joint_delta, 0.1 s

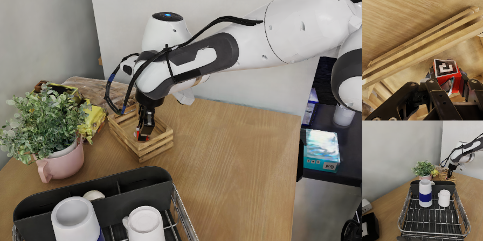R joints -9 63 -15 -65 29 134 -57, 772 -228 34, 21 8 -97, -38 93 0, 30. Camera 477 502 736, 19 -74 -64, -97 -25 0

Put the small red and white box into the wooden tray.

R503515494519496490518470
